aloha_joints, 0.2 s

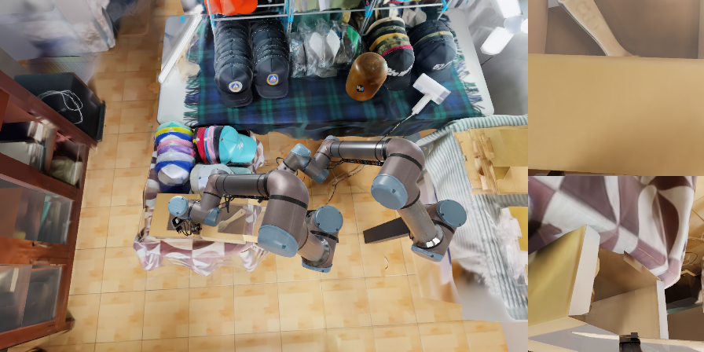R joints 143 -44 94 -157 -32 -69, 126 522 144, -59 63 -50, -74 -68 0, 0. L joints 161 -65 108 -128 -91 -13, 58 807 98, -1 -7 -100, -100 9 0, 87. Camera -180 516 1456, 31 -1 -95, -5 -100 0
[2.802, -1.140, 1.885, -2.239, -1.587, -0.230, 0.99, 2.501, -0.766, 1.641, -2.741, -0.560, -1.206, 0.00]

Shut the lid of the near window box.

[2.802, -1.140, 1.885, -2.238, -1.587, -0.230, 1.00, 2.505, -0.735, 1.666, -2.806, -0.560, -1.196, 0.00]
